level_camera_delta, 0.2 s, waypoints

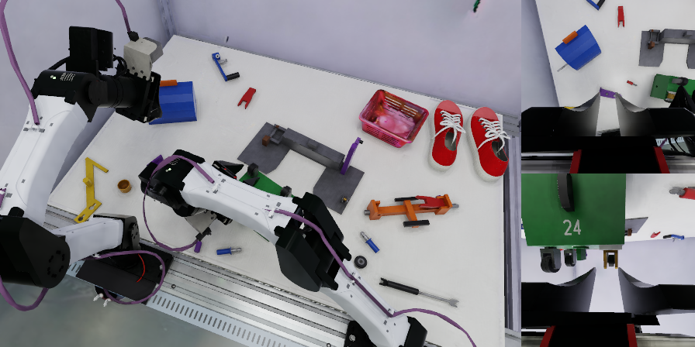R -28 664 406, 46 71 53, -74 -2 67, 46. L -233 581 529, 35 68 64, 88 0 -48, 30. Camera 800, 1 85 53, 100 -1 0

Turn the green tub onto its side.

R501498501499498499501 L500500500499501501499
